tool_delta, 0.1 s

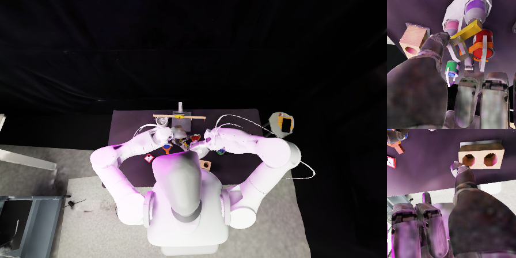R 20 1032 255, -30 91 28, 86 13 49, 62, tips -49 -62 196, -46 -140 201, -24 -81 96, -2 -80 90, 17 -88 80. L -54 1146 355, 13 98 -12, 70 0 71, 36, tips -44 74 188, -44 128 194, -24 86 93, -4 87 86, 15 92 76. Camera 1267, 1 93 36, 100 -2 0

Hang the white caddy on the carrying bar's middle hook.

R515483485501504500502i500500500r500500500l500500500 L496499472501499500464t500499500r500500500
